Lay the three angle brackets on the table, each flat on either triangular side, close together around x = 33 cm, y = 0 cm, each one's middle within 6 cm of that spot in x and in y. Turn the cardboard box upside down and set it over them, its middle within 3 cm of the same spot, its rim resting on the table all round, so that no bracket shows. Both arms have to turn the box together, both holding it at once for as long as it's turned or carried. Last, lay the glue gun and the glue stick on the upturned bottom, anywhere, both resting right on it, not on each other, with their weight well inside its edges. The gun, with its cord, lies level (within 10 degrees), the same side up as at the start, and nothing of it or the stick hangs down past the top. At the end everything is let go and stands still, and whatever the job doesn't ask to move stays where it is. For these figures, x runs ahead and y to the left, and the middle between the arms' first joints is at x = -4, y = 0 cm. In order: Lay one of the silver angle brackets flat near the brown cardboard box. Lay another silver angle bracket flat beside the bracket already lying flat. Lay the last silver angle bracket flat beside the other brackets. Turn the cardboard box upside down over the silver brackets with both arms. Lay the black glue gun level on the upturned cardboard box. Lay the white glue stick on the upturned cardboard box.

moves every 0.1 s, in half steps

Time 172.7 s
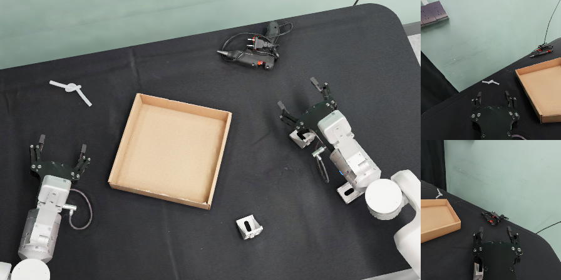C567 R544721362450511586580468551070e613695237 L432724338507513599593534489070e425693195

R497500493496498499495
R496502489492496497495
R494502477487492494492
R491502468481488491494
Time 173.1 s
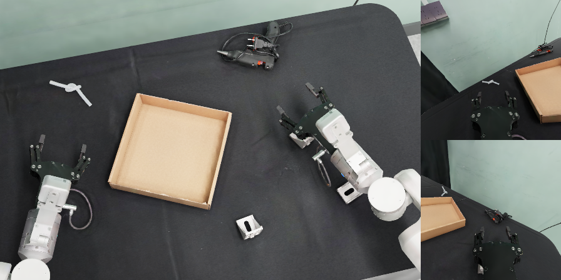C567 R542722359446519582576470557063e616693237 L432724338507513599593534489070e425693195

R487498459476484486492
R483498455474482484495
R482496452475480482492
R482496452475480482494
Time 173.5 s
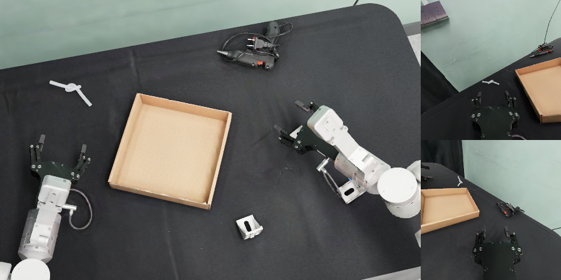C567 R539723349440542568565475572054e622688239 L432724338507513599593534489070e425693195

R481494454477480480492
R481494454479480478495
R481494454479478478493
R481494456480478476495
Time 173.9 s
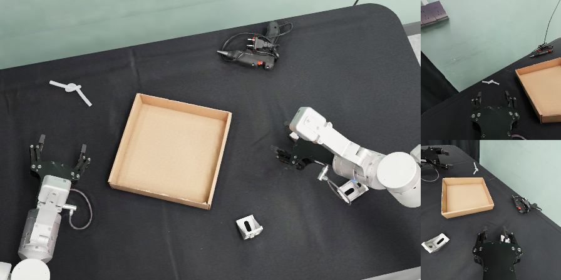C567 R535724340439560552551479583046e625683243 L432724338507513599593534489070e425693195

R483494459482480475492
R481494458484478475494
R481494458486478473493
R482494461486478473495
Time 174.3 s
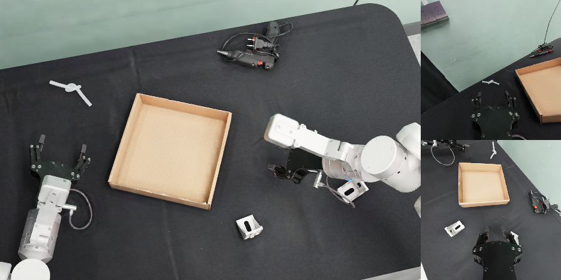C567 R532724329447579531532484593036e624676254 L432724338507513599593534489070e425693195

R481494458486478473493
R482496461489478472495
R480496460491476470500
R480496462493476470500
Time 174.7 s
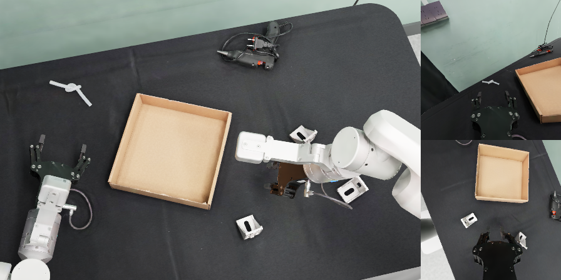C567 R529725319461591516513489599031e620670265 L432724338507513599593534489070e425693195

R482494463495478471500
R484496463495478471500
R482496463495476471500
R482498463497476469500
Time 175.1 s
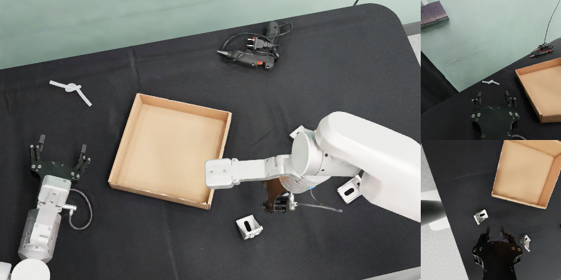C567 R526725310480598506495493600031e611661276 L432724338507513599593534489070e425693195

R484498463499476469500e444428556
R484498463499474469500e437422552
R494494487503484480500
R492496487505488483500
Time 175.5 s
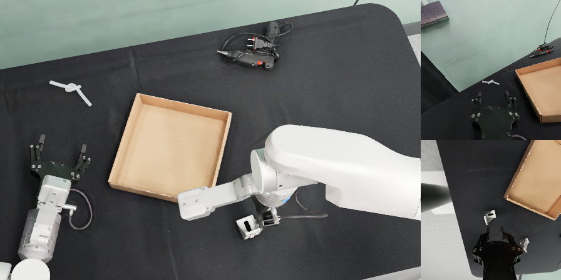C567 R523725304495600503480496598031e602650284 L432724338507513599593534489070e425693195

R495500479503486480500
R490500476501484482500e447448524
R495498491502492488500e467454515
R498496498504492488500
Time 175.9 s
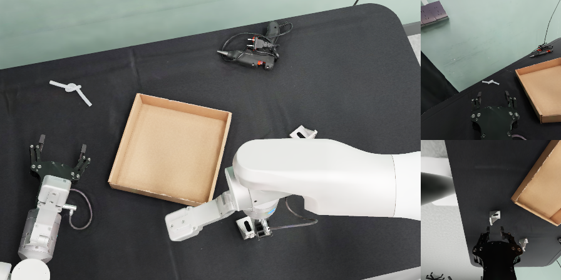C567 R522725299507600504471498596031e593642288 L432724338507513599593534489070e425693195

R497498491502492490500
R496500489502492490500
R496500489502492490500e462454508
R497498495503494492500e471458505
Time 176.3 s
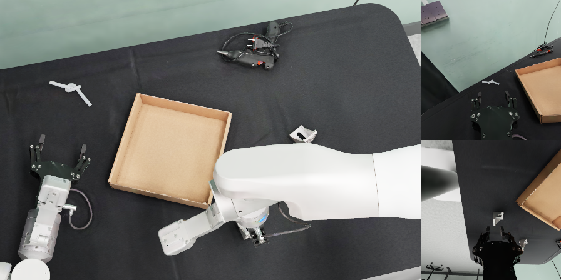C567 R521725296513599505466500594031e587636289 L432724338507513599593534489070e425693195

R500496500505494493500
R499500494501494492500
R499500496501496494500
hold
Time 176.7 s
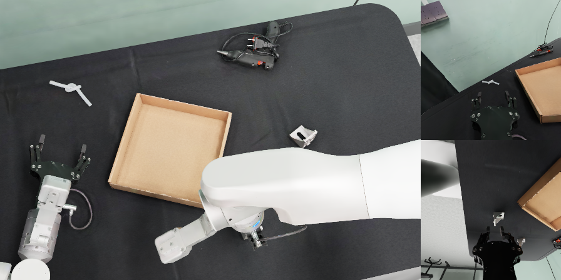C567 R521725296516598506463500593031e583633290 L432724338507513599593534489070e425693195

hold
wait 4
R500510500
R498520502
R500536500
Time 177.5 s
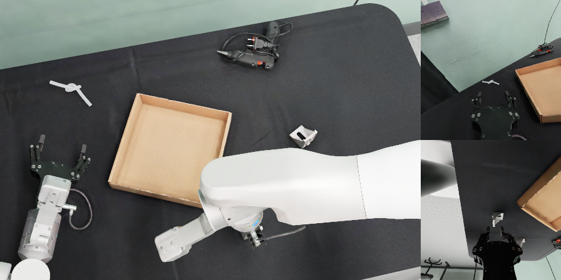C567 R520727297517598507463499593031e583634290 L432724338507513599593534489070e425693195

R500540500
R502538498e490512500
R500524498e490500500
R502518500
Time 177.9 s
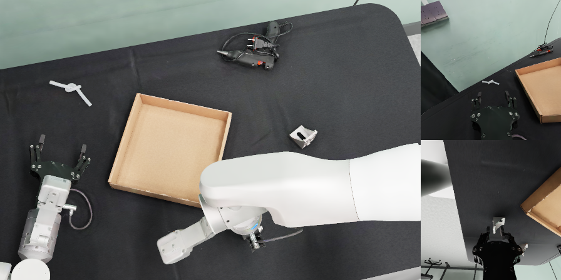C567 R521733297517598507464500593031e581637290 L432724338507513599593534489070e425693195

R502516502
R502518498
R502518498
R502518498
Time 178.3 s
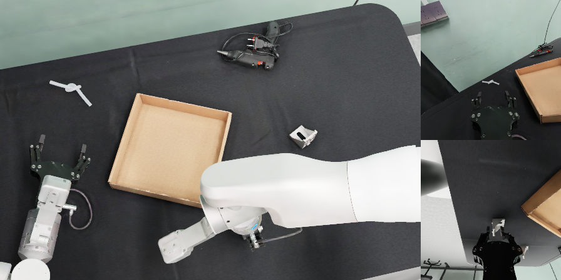C567 R521736297517598507463500593031e581638290 L432724338507513599593534489070e425693195

R501512496
R501510496e492492501
R500512498e492490501
R503506505500500500469
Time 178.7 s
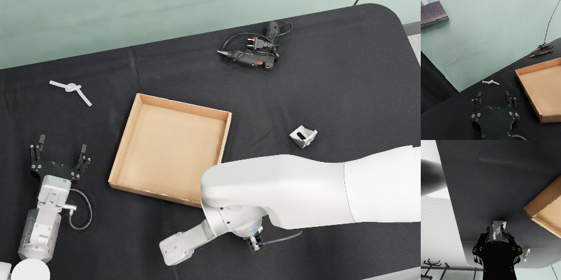C567 R521738297517598507463500593025e580638290 L432724338507513599593534489070e425693195

R502502502500500500469
R500500500500500500482
R500500500500500500495
R500500500500500500495
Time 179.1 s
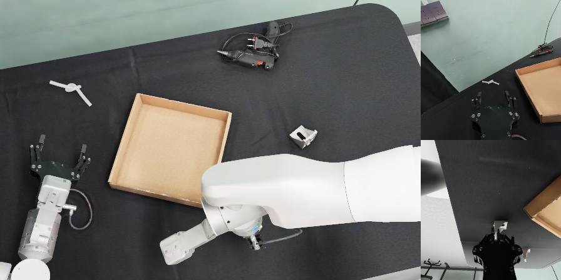C567 R521738297517598507464500593006e580638290 L432724338507513599593534489070e425693195

R500500500500500500495
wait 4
R498494500
R498490500
R496482497497502508495
R493476495493504515494
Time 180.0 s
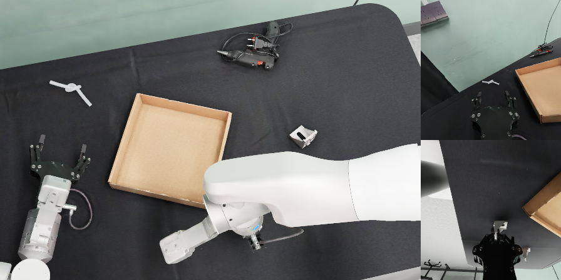C567 R521736297514599505464501593006e583637289 L432724338507513599593534489070e425693195

R488474496492506525494
R483476493491506531494e566496491
R482484487488506535494e569506485
R482486489488506536494
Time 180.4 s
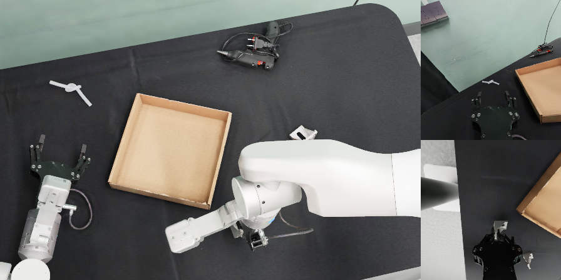C567 R518732295495600499467499595006e594637288 L432724338507513599593534489070e425693195

R478492484486508538495
R477496482487508538495
R477498482487508538494
R479498482487508538494
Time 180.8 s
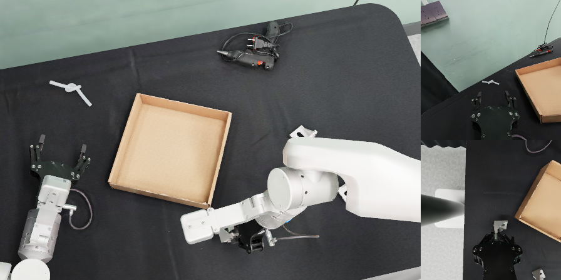C567 R512730293464593491473499596006e609645282 L432724338507513599593534489070e425693195

R478500484488508536495
R479502482488508536494
R479502482489508539495
R479502482489508539495
